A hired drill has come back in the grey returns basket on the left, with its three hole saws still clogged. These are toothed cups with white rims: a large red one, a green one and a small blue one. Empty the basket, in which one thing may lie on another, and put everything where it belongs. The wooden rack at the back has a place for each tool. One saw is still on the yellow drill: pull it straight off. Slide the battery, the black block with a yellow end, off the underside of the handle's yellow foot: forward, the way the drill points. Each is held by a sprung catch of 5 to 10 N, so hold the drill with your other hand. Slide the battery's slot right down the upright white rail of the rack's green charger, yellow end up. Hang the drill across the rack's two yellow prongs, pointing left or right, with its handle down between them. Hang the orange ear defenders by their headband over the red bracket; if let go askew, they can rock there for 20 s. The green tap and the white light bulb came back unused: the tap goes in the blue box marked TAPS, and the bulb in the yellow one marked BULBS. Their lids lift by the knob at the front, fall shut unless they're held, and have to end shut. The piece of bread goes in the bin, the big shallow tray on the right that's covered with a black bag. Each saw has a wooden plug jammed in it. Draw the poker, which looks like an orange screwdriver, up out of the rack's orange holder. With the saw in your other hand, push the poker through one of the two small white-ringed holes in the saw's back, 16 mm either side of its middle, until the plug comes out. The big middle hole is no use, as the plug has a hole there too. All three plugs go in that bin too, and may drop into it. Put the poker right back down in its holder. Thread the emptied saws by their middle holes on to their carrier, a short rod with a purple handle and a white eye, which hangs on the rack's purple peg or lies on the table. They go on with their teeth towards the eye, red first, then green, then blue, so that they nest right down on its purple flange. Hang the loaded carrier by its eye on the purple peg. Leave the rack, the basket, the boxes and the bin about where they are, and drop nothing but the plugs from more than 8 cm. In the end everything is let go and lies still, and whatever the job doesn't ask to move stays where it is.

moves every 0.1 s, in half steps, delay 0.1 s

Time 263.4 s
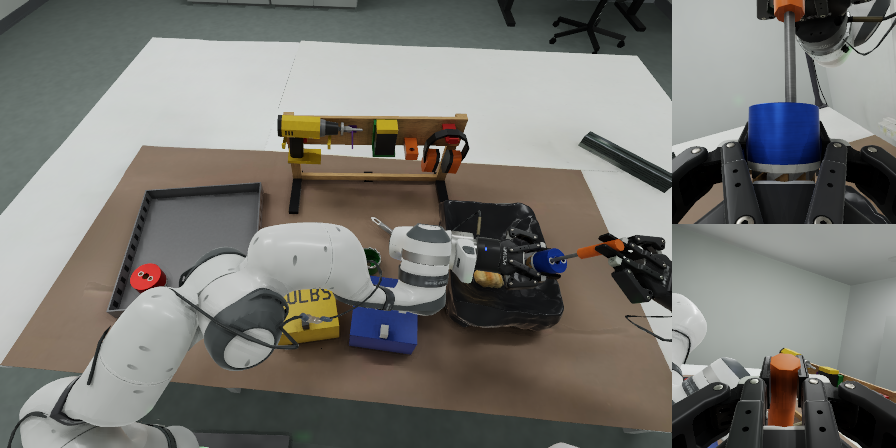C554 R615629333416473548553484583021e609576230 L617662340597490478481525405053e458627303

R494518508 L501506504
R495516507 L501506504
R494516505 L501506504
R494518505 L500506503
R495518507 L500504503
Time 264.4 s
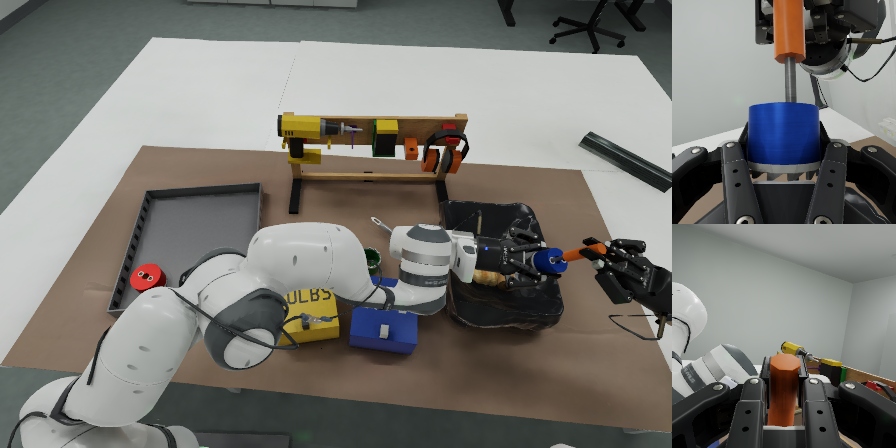C554 R613635335416474547552484584021e611576235 L617662340597490478481525405053e458627303

R499506501 L501506501
L501506501
L501504501
hold
hold
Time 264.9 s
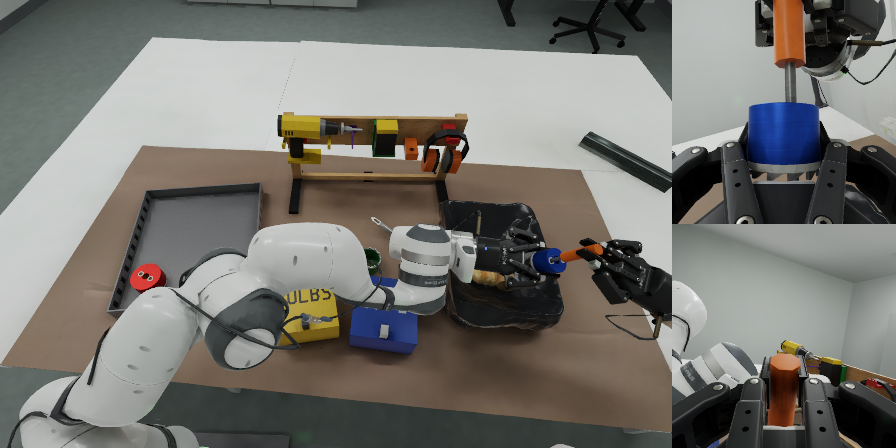C554 R613637335416474548552484584021e612576236 L617663340597490478481525405053e458627303

hold
R501496499
R500496497
R500494497
R499494496
R499494496
R499494496
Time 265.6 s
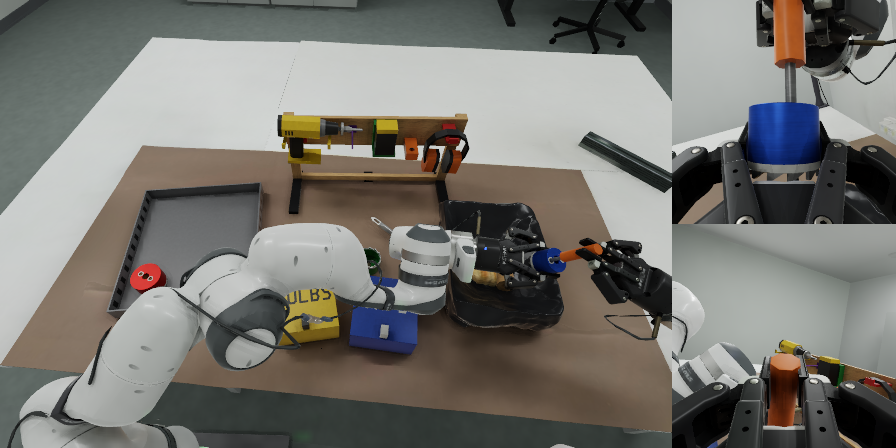C554 R613637336417474549553484583021e612576236 L617663341597490478481525405053e459627303

R499494496
R500496497
hold
hold
hold
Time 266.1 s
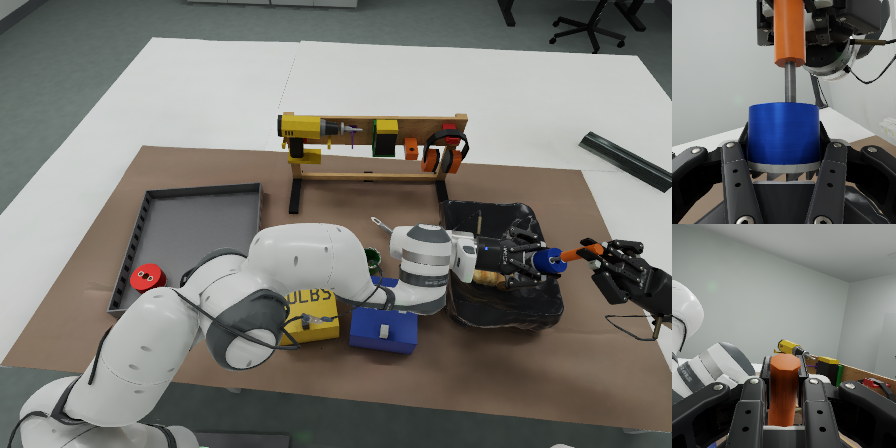C554 R613636335417474549554484583021e611576233 L617663340597490478481525405053e459627303

hold
R506482495
R512466489
R521444481
R527426476
R533412471
R536408468500496500490
R539398465
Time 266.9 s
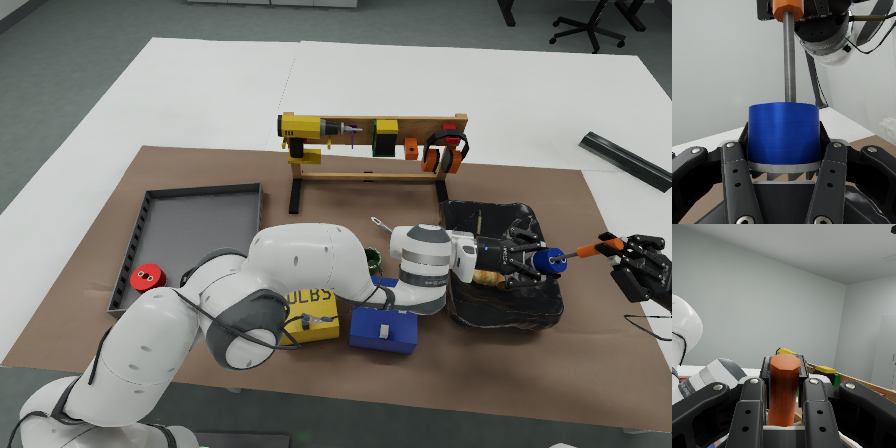C554 R617625332418473550555485582021e607576226 L617663340597490478481525405053e459627303

R540394461500494497490
R542390460497494497490
R542390460497494497490
R534408464497496497490 L485490516480496507490
R530424470497496497490 L470480535460494515490e480460496
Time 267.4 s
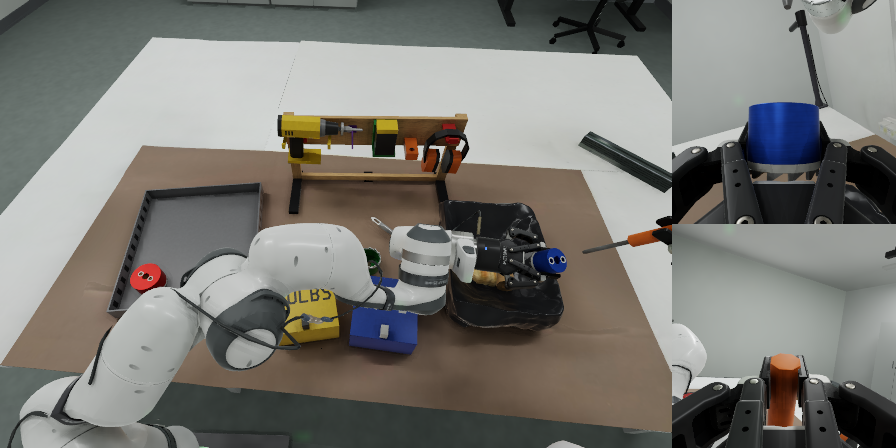C554 R624604325417472549554484582021e602578217 L617663341597490478480523405053e458627303

R518456481 L449466560435490524490
R512478492 L431452576421486528490
R506494497 L416446581411482532490
R506500500 L408450577408480532490
R506500500 L401460570405478532490
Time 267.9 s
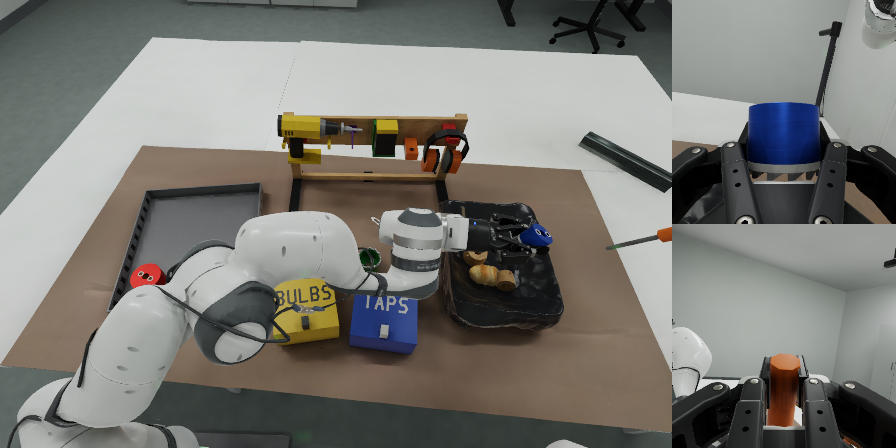C554 R626598323417472549554484582021e600579214 L609657356599497488488470405053e453620304

R506500500 L397472565405478529490
R507500502 L395484562405476526490
R506502503 L392492559405474523490
R507506505 L388500558404472519490
R503508506 L385506558404468516490
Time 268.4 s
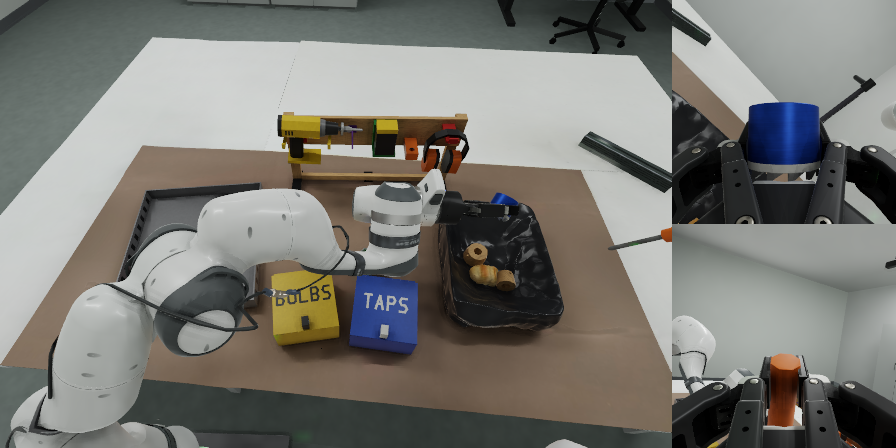C554 R626597322417472548553484583021e600578215 L593653373600509503509419443053e444610303

R501508504 L382514555406466515490
R500508503 L380520552406464512490
R499504499 L376528547406462506490
L372536546408460505490
R497502497 L367544544406458501490
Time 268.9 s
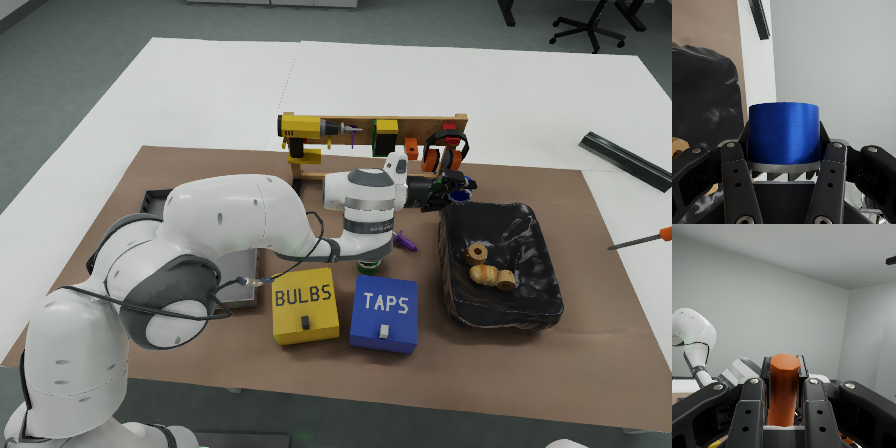C554 R627598323417473548553486584021e601578217 L573657388596520518520402505053e436603303

R497502497 L366548543409456498490
R497502497 L365554538411452494490
R497502497 L364560534411450491490
R497502497 L361566528411446488490
L360570527412446485490
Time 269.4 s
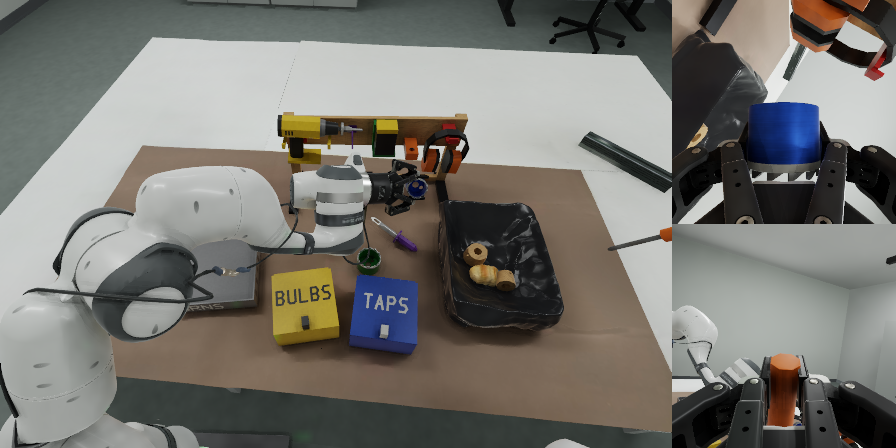C554 R627598323416473548553486584021e601578217 L550669401590531531504423563053e429599304

L359574522415444480490
L356576519416442479490
L352582515416438476490
L348586513416436473490
L364588507426442475490
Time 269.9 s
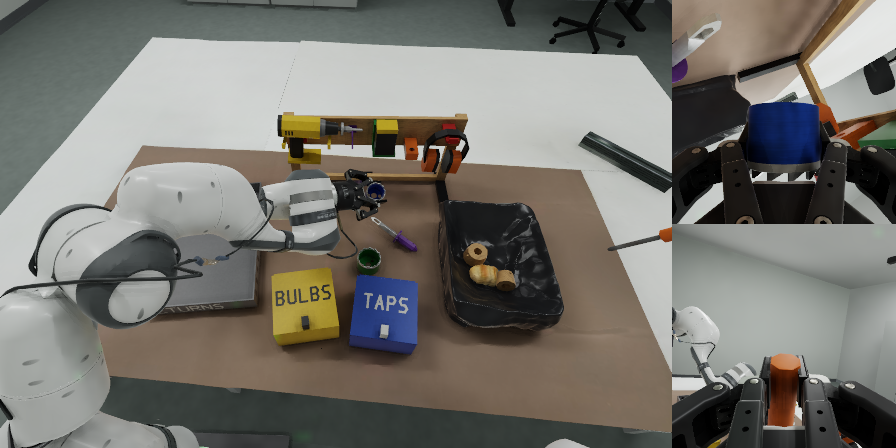C554 R627599323416473548553485584021e601578217 L524687410580540545466470589053e422598306

L380588501436448477490
L423586492457464485490
L457586485474478492490
L484584485485490495490
L495580488493496498490
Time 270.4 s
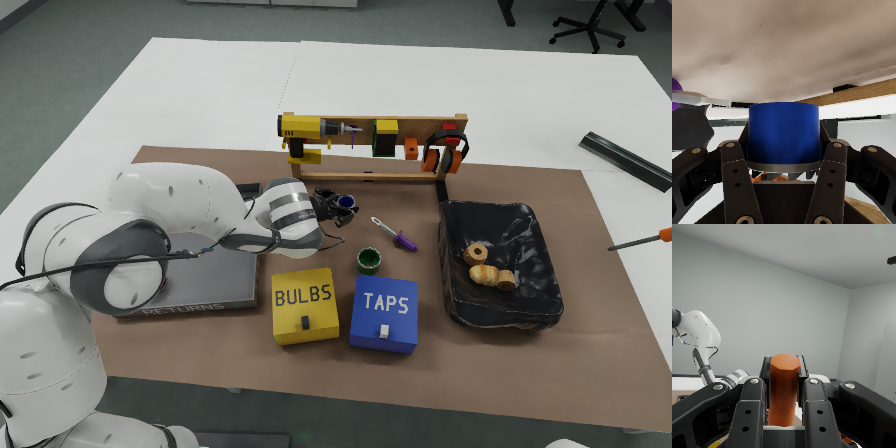C554 R627599323416473548553485584021e601578217 L509702411574546550444499583053e418600309

L499564493
L500548497
L503530500
L504518502
L506508503
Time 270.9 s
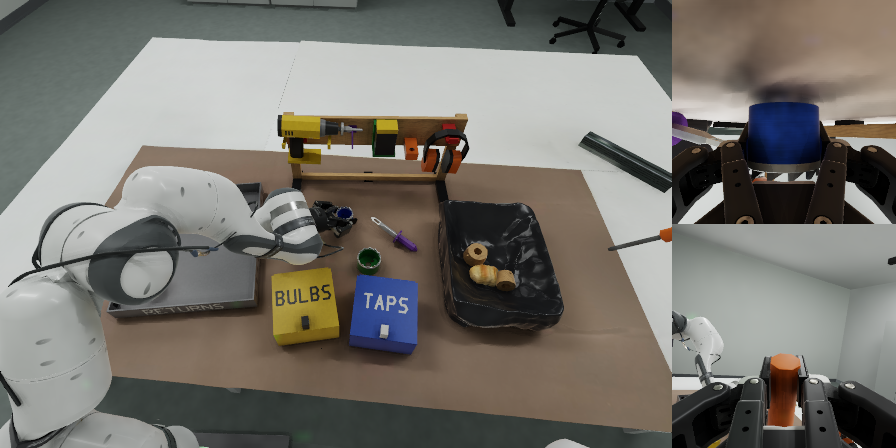C554 R627598323416473548552484584021e601578216 L508712410574547549444502583053e418604313

L506504503
L504504502
L504504502
L504504502
L504504502
L503504500
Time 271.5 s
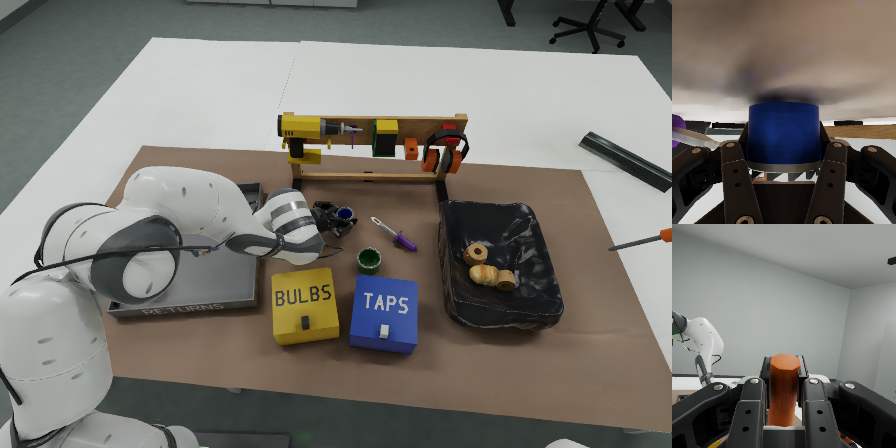C554 R627598323416473548553484584021e601578216 L509712410574546550444500583053e418604313

hold
hold
hold
hold
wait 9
L500498500500500500526
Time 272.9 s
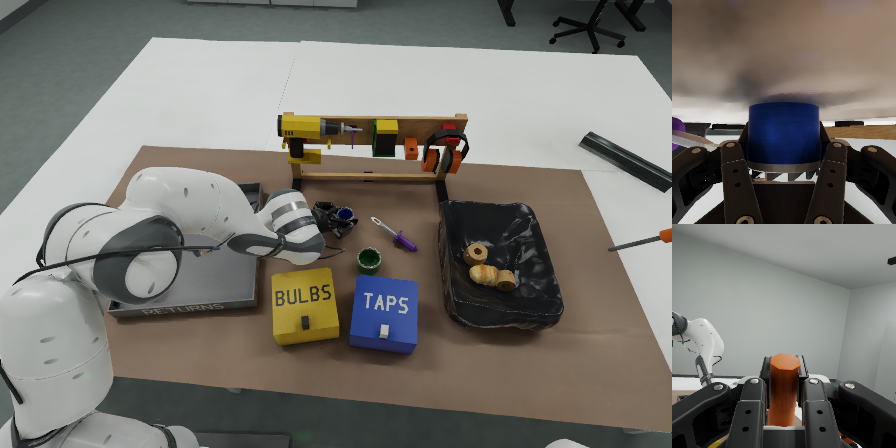C554 R627599323416473548553485584021e601578216 L509712410573546550444500583053e419604313

L500498500500500500526
L500498500500500500526
L500500500500500500518
L499500499500500500505
hold
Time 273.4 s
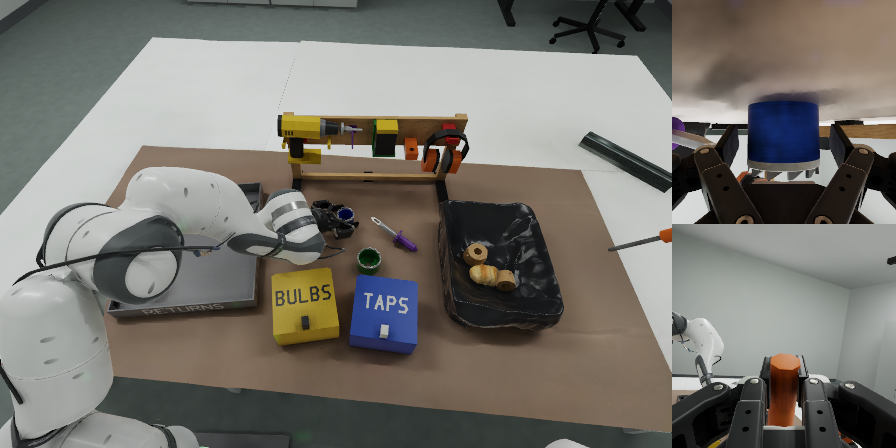C554 R627599323416473548553485584021e601578216 L509712410573546550444500583079e418604313

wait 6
L485490489
L470478479
L449458465
L433436450
L431408444
L432390440
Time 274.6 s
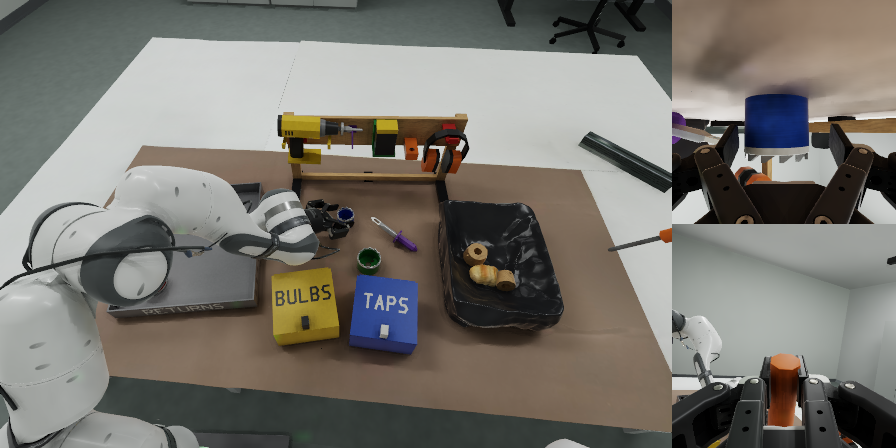C554 R627599323416473548553485584021e601578216 L503708408573545551443499582078e416599309

L445390442
L456402445
L470436455
L481466464
L487488471494502500500
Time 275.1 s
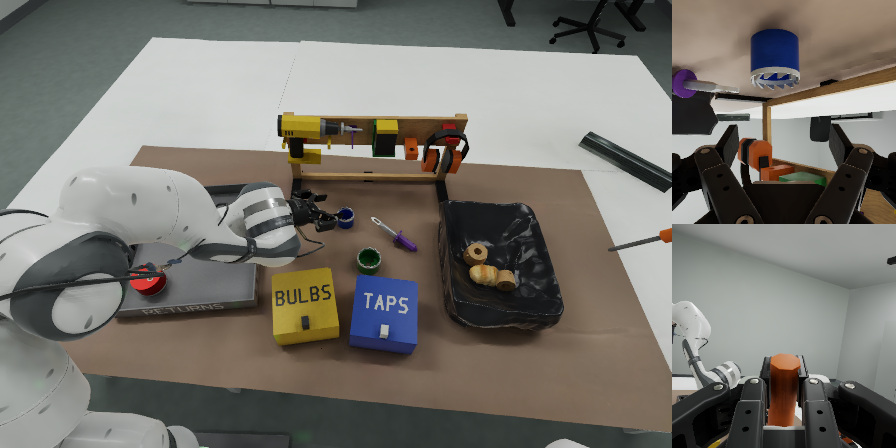C554 R627599323416473548553485584021e601578216 L496692403573545552443498582078e412589297

L491496478494502500500
L492496483494502500500
L491494487
L493490490
L496490493
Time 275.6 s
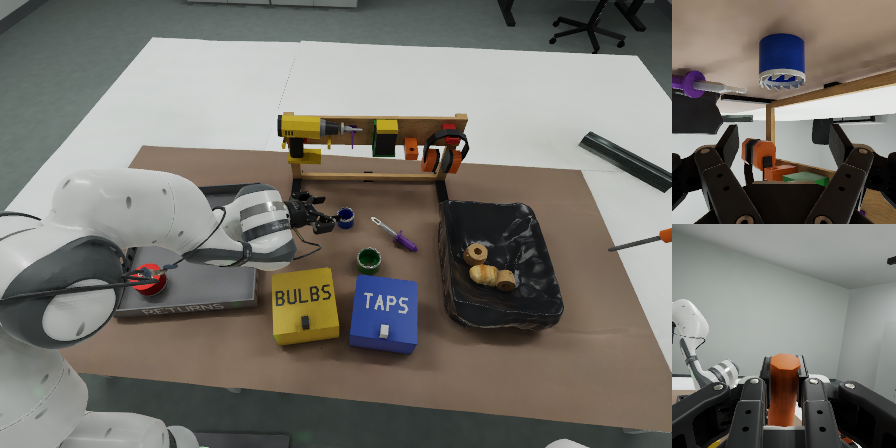C554 R627599323416473548553485584021e601578216 L495692401573546550444500583078e412588295

L499494496
hold
hold
L501502501
L501502504
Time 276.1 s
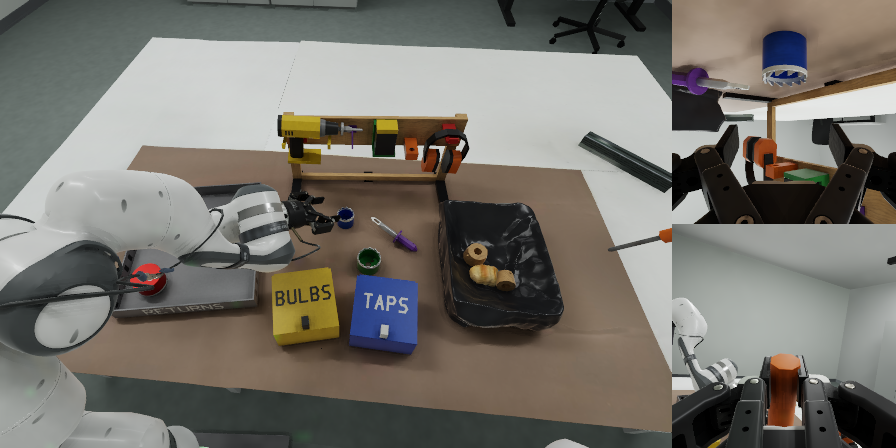C554 R627599323416473548553485584021e601578216 L495691400573546550444500583078e411587293

L501502504
L501502504
L501502504
L501502504
L501502504
L501502504
L501502504
L501502504
L501502504
L501502504
L501502504
L501502504
L482504498500512500510
L462506491501524501510
L426510478501544501509
L396516462501558501500
L367516448503574503500
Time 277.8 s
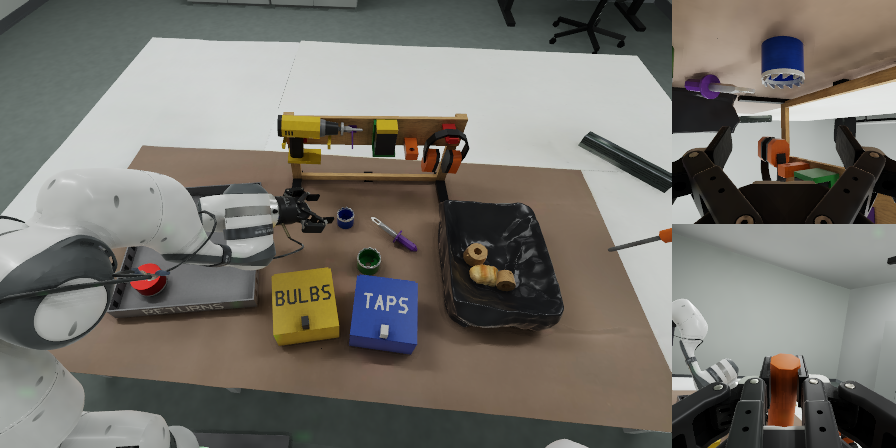C554 R627599323416473548553485584021e601578216 L488692400582546534462498593088e407587294

L350512438503582503500
L345508435504588504500
L349508443504592504500
L358512456506594503500
L363516467506596500500
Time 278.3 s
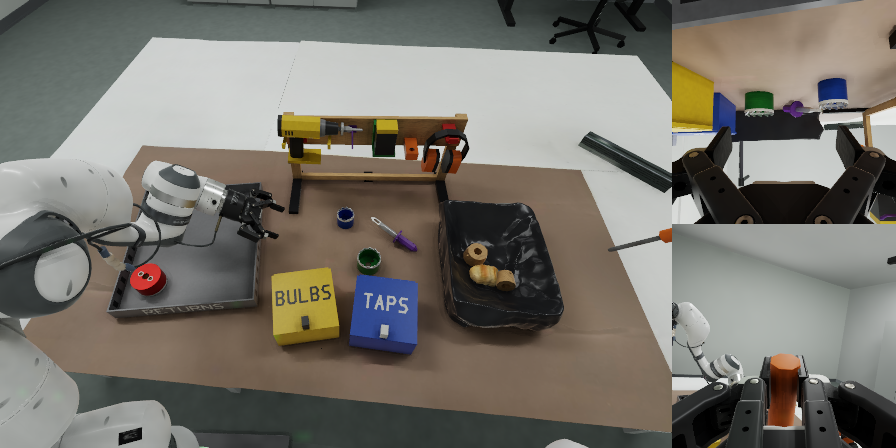C554 R627599323416473548553485584021e601578216 L455693385584551482522498598088e395591300

L364522474507600496500
L362524479509602495500
L358522480507602493500
L358520480507602493500
L357516478506602492500
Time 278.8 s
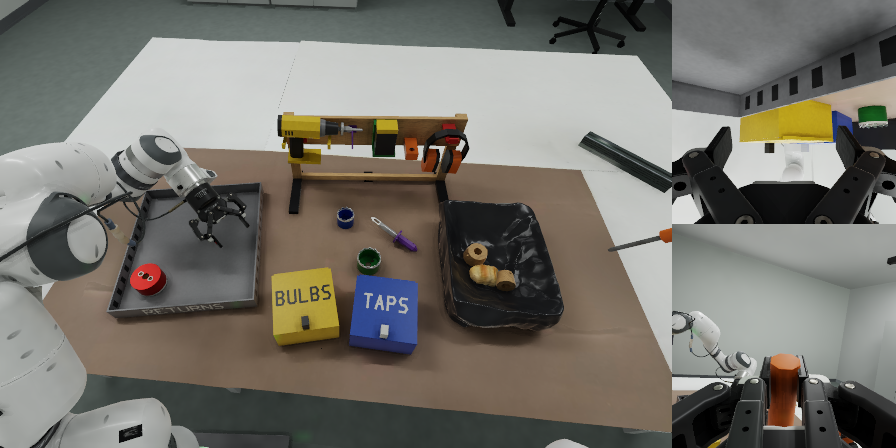C554 R627599323416473548553485584021e601578216 L424696375554555435577500564088e389603313

L358514477506604492500e507572558
L361512477505604493500
L362510476505604493500
L368508473503600492500
L371506468502598493500
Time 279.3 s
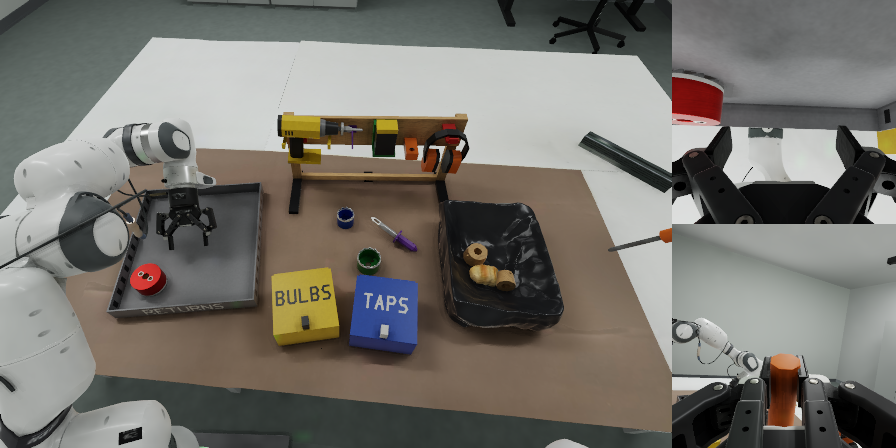C554 R627599323416473548553485584021e601578216 L392700370500557418600503503088e389611320

L394504463500584492500
L416500460500572492500
L454494464499548490500
L482490468501530489500
L498490477501518489500
